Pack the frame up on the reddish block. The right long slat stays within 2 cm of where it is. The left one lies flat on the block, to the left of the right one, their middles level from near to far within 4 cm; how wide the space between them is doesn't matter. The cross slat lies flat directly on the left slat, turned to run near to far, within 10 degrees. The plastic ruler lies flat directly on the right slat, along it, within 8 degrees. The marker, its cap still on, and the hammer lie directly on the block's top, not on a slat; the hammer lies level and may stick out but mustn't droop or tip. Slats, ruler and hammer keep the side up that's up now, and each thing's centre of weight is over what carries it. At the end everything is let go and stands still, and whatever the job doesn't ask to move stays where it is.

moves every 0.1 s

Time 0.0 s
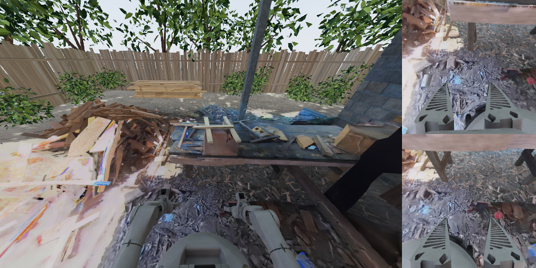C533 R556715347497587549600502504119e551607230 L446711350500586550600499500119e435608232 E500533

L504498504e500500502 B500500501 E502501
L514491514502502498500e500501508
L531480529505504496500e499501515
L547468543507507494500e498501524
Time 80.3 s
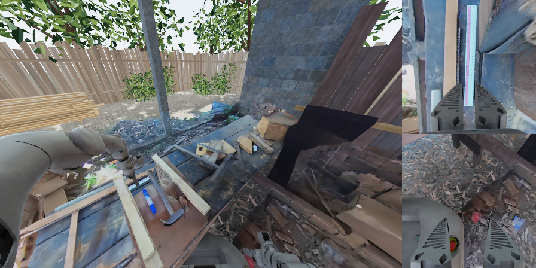C533 R579735298500594534600500501119e562603206 L386685373500600502566501425035e423548315 E500533

L499505495
L499505495
L499505495
L502500496
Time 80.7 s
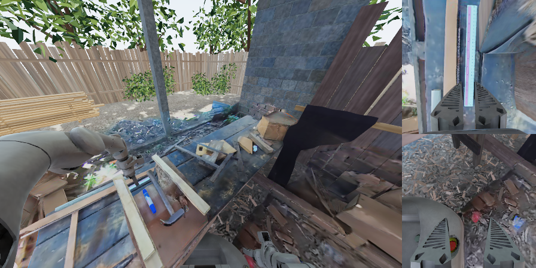C533 R579735298500594534600500501119e562603206 L386685373499600502566502425035e423548315 E500533

L504495498
L504495498
L501498502
L501501501
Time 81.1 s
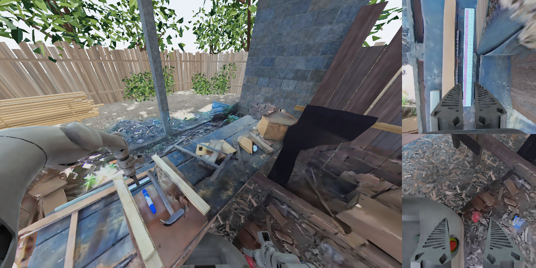C533 R579735298500594534600500501119e562603206 L387683373500600501566501425036e422544316 E500533

L502502501
L502502501
L503502501
L503502501
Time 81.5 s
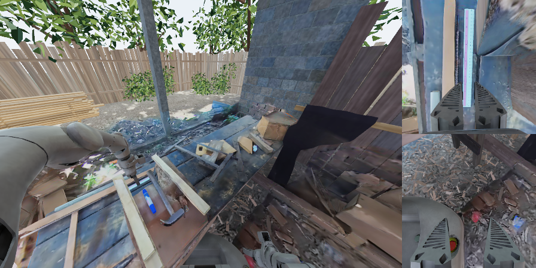C533 R579735298500594534600500501119e562603206 L388683373499600501566501425036e423544316 E500533

L503502501
L503502501
L502503500
L501504500
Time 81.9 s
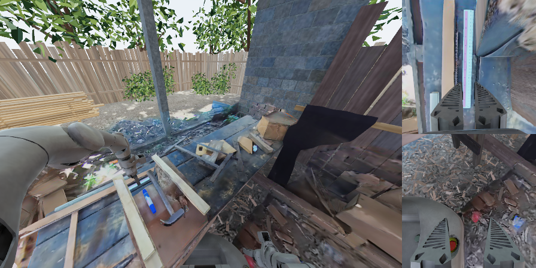C533 R579735298500594534600500501119e562603206 L389684373499600501566501425036e423545316 E500533

L500505500
L501505499
L502505499
L502505500
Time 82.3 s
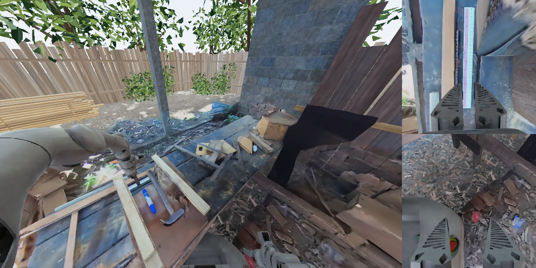C533 R579735298500594534600500501119e562603206 L388685373499600501566502425036e424546316 E500533

L502505500
L503504500
L503504500
L503504500
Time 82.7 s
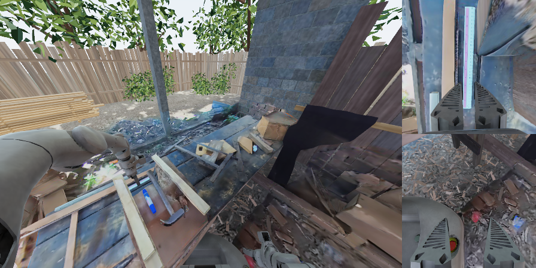C533 R579735298500594534600500501119e562603206 L388685373499600501566501425036e425547316 E500533

L503504500
L503504499
L503504499
L503504499
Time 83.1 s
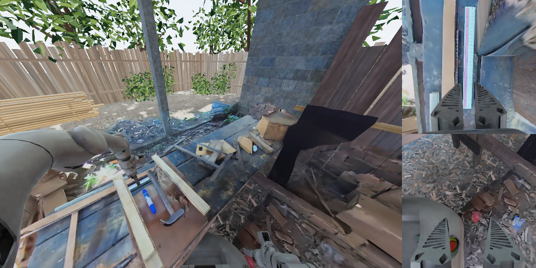C533 R579735298500594534600500501119e562603206 L388685374499600501566502425036e425547316 E500533

L503504499
L504504500
L500500500500500500500 B500500500
L500500500
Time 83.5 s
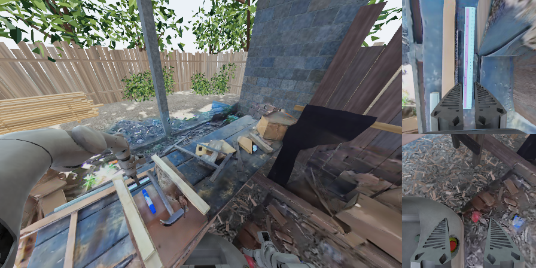C533 R579735298500594534600500501119e562603206 L388685373498600501566502425036e424547316 E500533

hold
hold
hold
L500501500500500500495
L500501500500500500495
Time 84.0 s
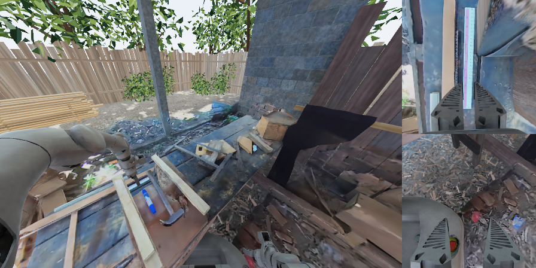C533 R579735298500594534600500501119e562603206 L388685373498600501566502425032e424546316 E500533

L500501500500500500492
L500501500500500500492
L500501500500500500492
L500501500500500500492
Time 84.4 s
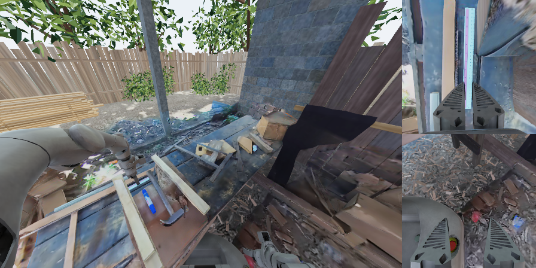C533 R579735298500594534600500501119e562603206 L388685373498600501566502425019e424546316 E500533

L500501500500500500492
L500501500499500500493
L500501500499500500494
L501503500
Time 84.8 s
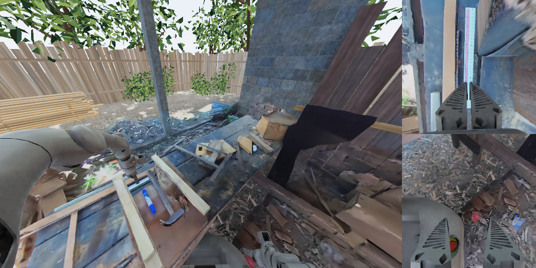C533 R579735298500594534600500501119e562603206 L387684373498600501567502425006e424547316 E500533

L501502499
hold
hold
hold
L500501501
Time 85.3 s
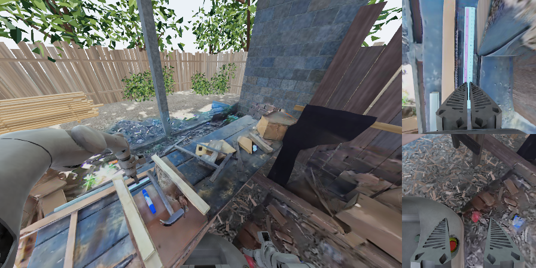C533 R579735298500594534600500501119e562603206 L388685373498600501567502425005e424547316 E500533

L500503501500500499500
L500504501
L499504500
L501503500e503508500
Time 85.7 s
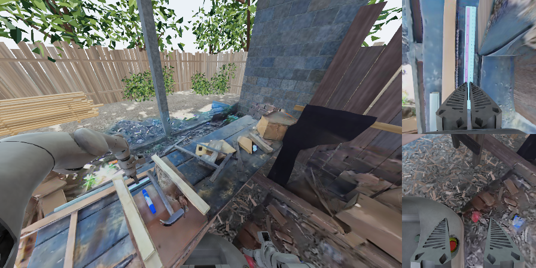C533 R579735298500594534600500501119e562603206 L387686373499600500567501426005e425549316 E500533

hold
L502499504
L500499503
L497500500
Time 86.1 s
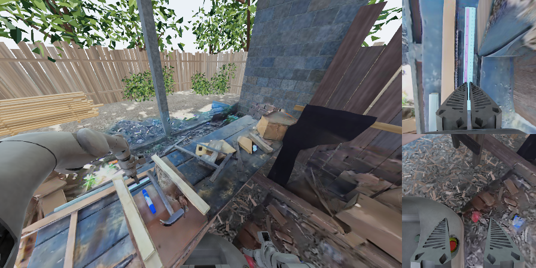C533 R579735298500594534600500501119e562603206 L388685373499600501567501426005e426550316 E500533

hold
hold
L502501501
L502501501
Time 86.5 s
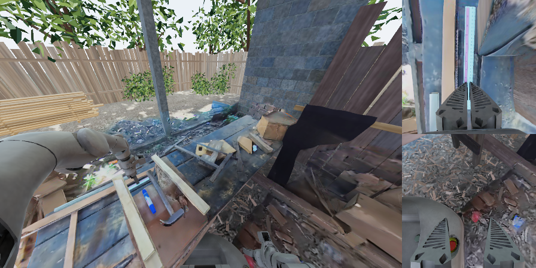C533 R579735298500594534600500501119e562603206 L387685373499600501566501425005e426550316 E500533

hold
hold
hold
L500502500e502508500
L500503500e503510499
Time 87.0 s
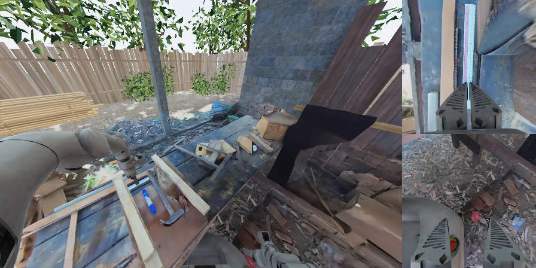C533 R579735298500594534600500501119e562603206 L387686373499600500567501426005e427551316 E500533

L502503504
L499504500
L499504497
L500503497
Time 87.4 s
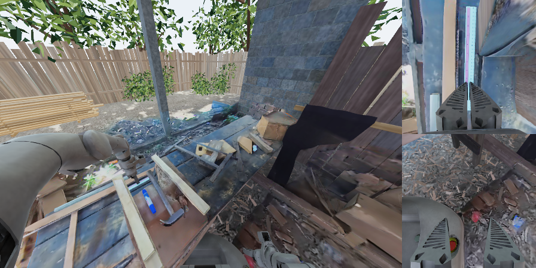C533 R579735298500594534600500501119e562603206 L387686374499600501566502425005e428552315 E500533

L500503498
L500503498
L501502498
L500502498
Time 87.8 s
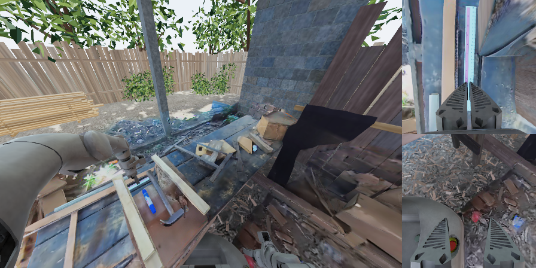C533 R579735298500594534600500501119e562603206 L388686374499600501566501425005e428553315 E500533

hold
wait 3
L500502499
L500502499
Le500506499
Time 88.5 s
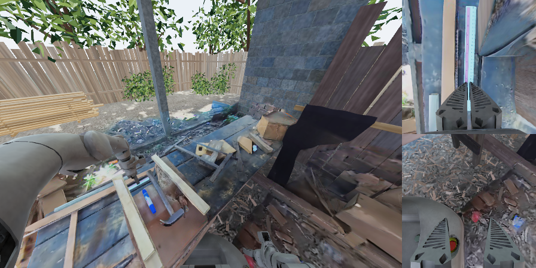C533 R579735298500594534600500501119e562603206 L388686374499600501567501426005e428553315 E500533

Le500506499
hold
hold
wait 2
L501501499e500503500
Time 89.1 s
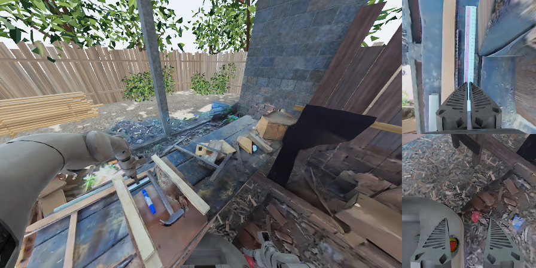C533 R579735298500594534600500501119e562603206 L387686374499600501567501426005e428553315 E500533

L502501498e497498501
L503501498
L503502497
L503502497
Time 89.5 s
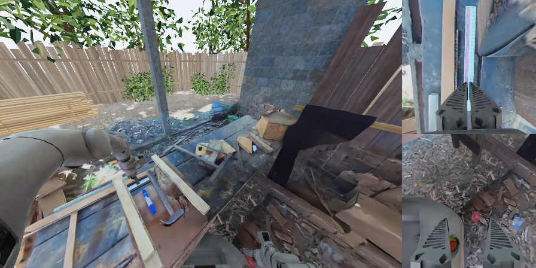C533 R579735298500594534600500501119e562603206 L388686373499600501567502426005e428551316 E500533

L503502496e489491500
L503502495e487490500
L499502493
L496502492
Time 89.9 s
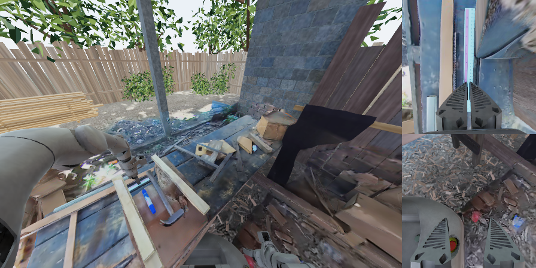C533 R579735298500594534600500501119e562603206 L390686373500600502567501425005e425547316 E500533

L498502493
L498502495
L498502495
L497502496
L498502496
L498502496
L498502496
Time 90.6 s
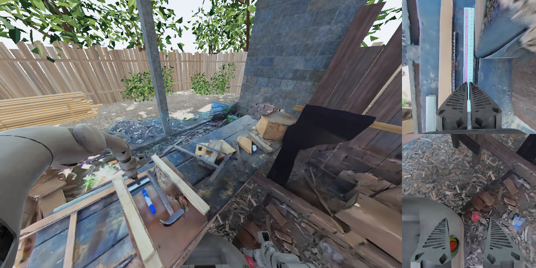C533 R579735298500594534600500501119e562603206 L390686373500600502567501426005e425546316 E500533

L498502496
L498502496
L498502496
L498502496
L498502496
L498502496
L498502496
L499502495
L500502494498499500500
L500501494
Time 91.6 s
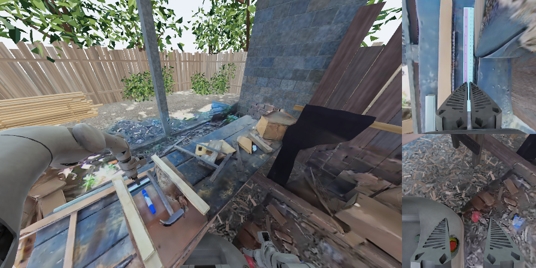C533 R579735298500594534600500501119e562603206 L390686372500600501567501426005e424546316 E500533

L501502494499498500500e493495500
L502502495e491492500
L502502495
L501502495
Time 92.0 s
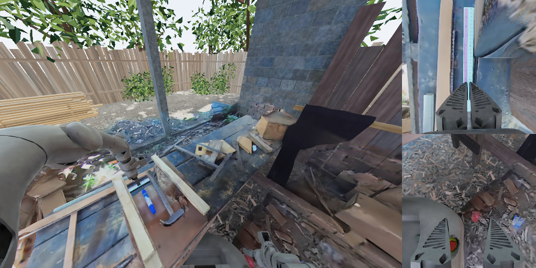C533 R579735298500594534600500501119e562603206 L390686371500600501568501427005e423544316 E500533

L502499497
L502496499
L501496501499499500531
L498497502500499501531
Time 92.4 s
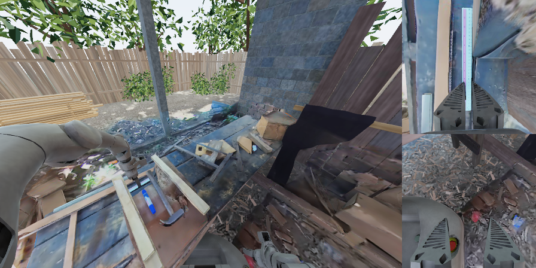C533 R579735298500594534600500501119e562603206 L391686370500600500569500427025e422543316 E500533

L498499502500500501517
L500499502
L499499502
hold
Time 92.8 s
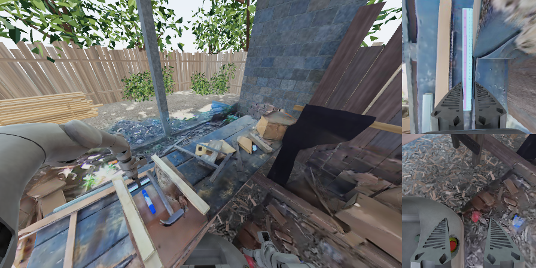C533 R579735298500594534600500501119e562603206 L391685370500600500569500427034e423543316 E500533

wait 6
L500501501
L499502502
L499503502
L499504501
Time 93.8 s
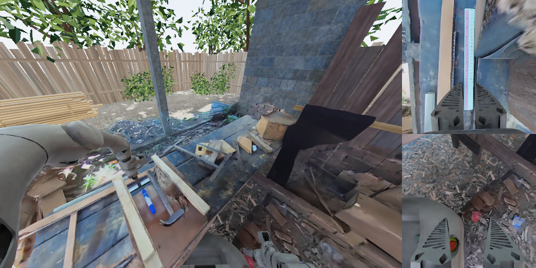C533 R579735298500594534600500501119e562603206 L390685371499600500569501428034e423544316 E500533

L500504500
L501505500
L502505499
L501505499e498503500
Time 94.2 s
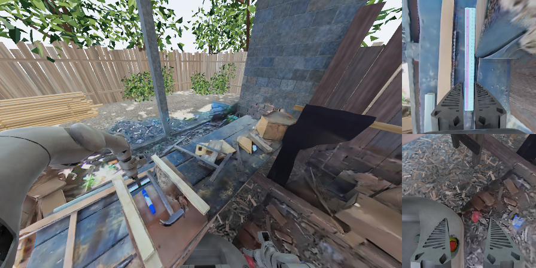C533 R579735298500594534600500501119e562603206 L390686372500600500569501427034e424545316 E500533

L501505499
L497506496
L499504497
L500503498
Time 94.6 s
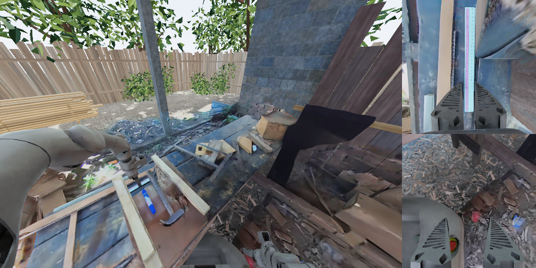C533 R579735298500594534600500501119e562603206 L390686372500600500569501427034e424546316 E500533

L501503499
L500503499
L500502499
L500502499
L500502499
L500503499
L500503499
L500502499
L500502499
L500502499
L500503499
L500503499500501500495
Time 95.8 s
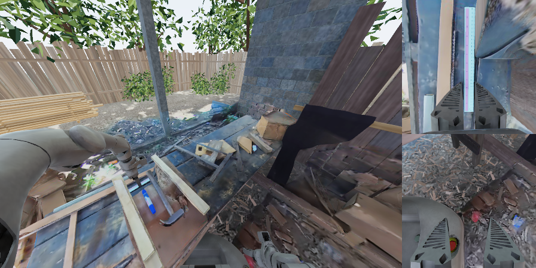C533 R579735298500594534600500501119e562603206 L390686372500600500569500427034e424546316 E500533

L500502499500501500495
L500502499500501500492
L500502499500500500492
L500502499500500500492
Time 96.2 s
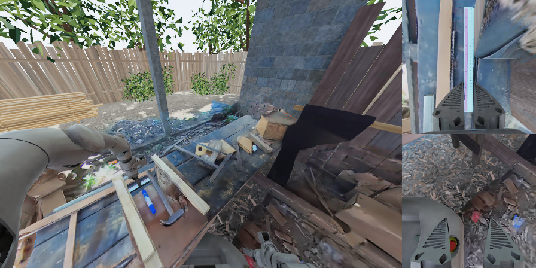C533 R579735298500594534600500501119e562603206 L390686372500600500568500427026e423546316 E500533

L500501499500500500492
L499501500500500500495
L499501500500500500495e502504501
L499496500499500500506
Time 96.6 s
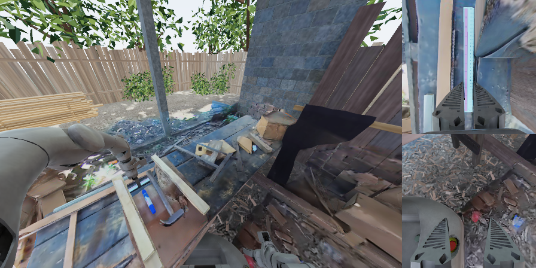C533 R579735298500594534600500501119e562603206 L390686371499600500568501427026e423545316 E500533

L501489502
L501491504e493489501
L499491504e492489500
L494490499
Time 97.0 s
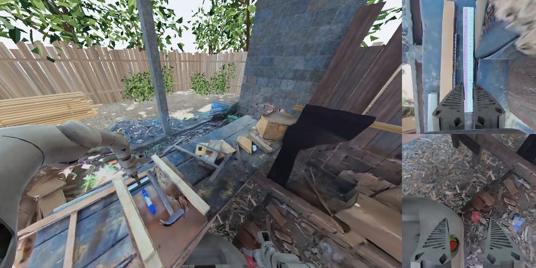C533 R579735298500594534600500501119e562603206 L390682372500600500568500427026e422542316 E500533

L496487501
L496485504
L497490503
L498496502
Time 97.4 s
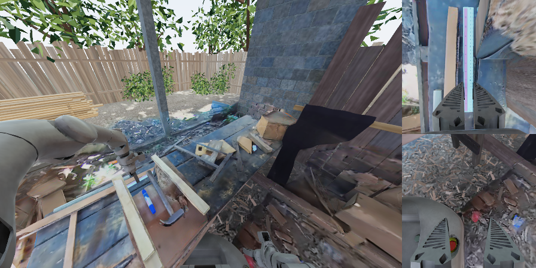C533 R579735298500594534600500501119e562603206 L389678373500600500568500427026e420538316 E500533

hold
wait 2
L495486505e497491501
L488452516500497501500e496474502
L481412527500492501500e496456501
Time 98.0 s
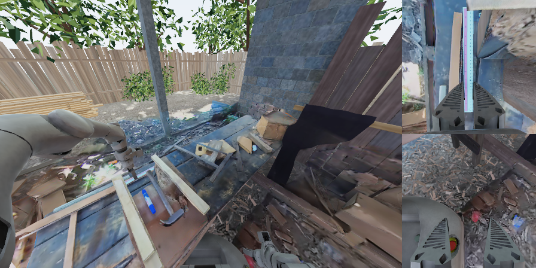C533 R579735298500594534600500501119e562603206 L386666376499600498570499429026e419532316 E500533

L479388531501489501500e496447498
L482392526503487500500e495450495
L490424516503490499500e497465495
L496464509502496499500e498484498
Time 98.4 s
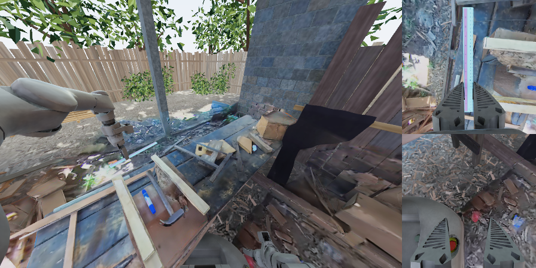C533 R579735298500594534600500501119e562603206 L380631383499600500579500439026e418517315 E500533

L499491504
hold
hold
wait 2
L503501502500503500500e499498500
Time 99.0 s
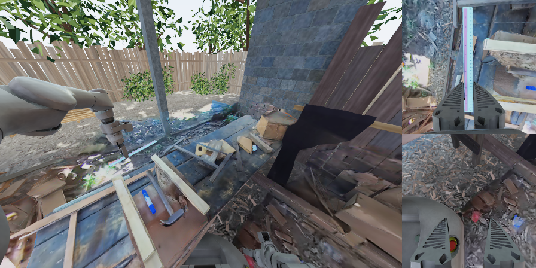C533 R579735298500594534600500501119e562603206 L380630384499600500579501439026e418515314 E500533

L511501507500512502500e500494499
L523502512500524503500e501488499
L537501517500534504500e502483498
L552501518501543504500e503479497
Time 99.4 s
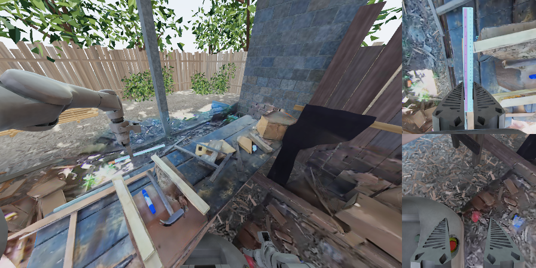C533 R579735298500594534600500501119e562603206 L389631388494600501551504414026e418511314 E500533

L569501514501549503500e503476496
L582500504500553501500e503475495
L589501490499554499500e504476494
L588501474497552498500e504477494
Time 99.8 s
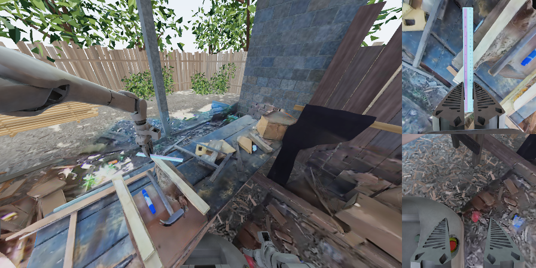C533 R579735298500594534600500501119e562603206 L420632387494600505480503402026e419502311 E500533

L580500463496547497500e503478493
L567500458496540496500e503481494
L548500461497530497500e502485495
L529499474498518498500e501491497
